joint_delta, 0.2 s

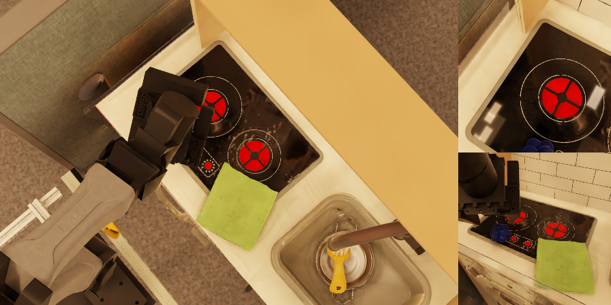R joints 13 67 32 -21 -10 -14, 241 75 118, 50 30 -82, 51 -86 -1, 67. Camera 162 -168 1344, 10 13 -99, 75 -66 -1

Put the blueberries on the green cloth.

R502538477576503507501
